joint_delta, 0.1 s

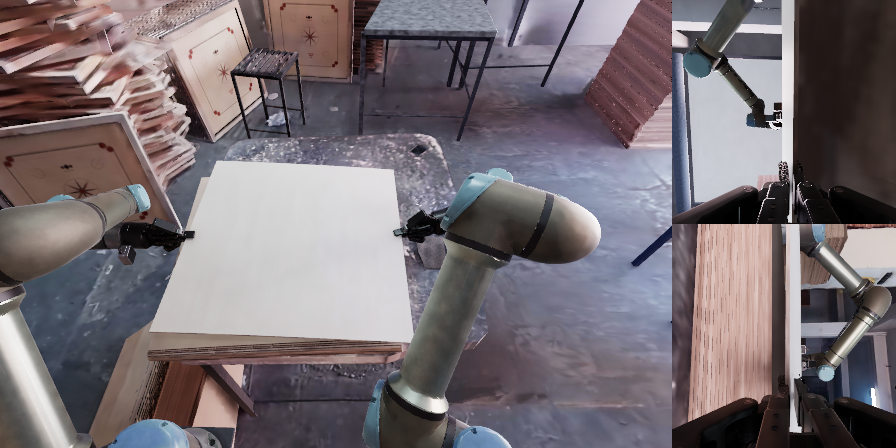R joints 63 -40 75 -42 -43 -83, 573 -204 97, -28 96 -7, 0 7 100, 7. L joints 114 -47 83 -46 -159 82, 531 393 132, 6 -100 -7, 0 7 -100, 5. Camera -60 -54 895, 64 3 -77, 3 -100 -2

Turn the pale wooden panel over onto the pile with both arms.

R500505490526501478493 L500500500500500500495
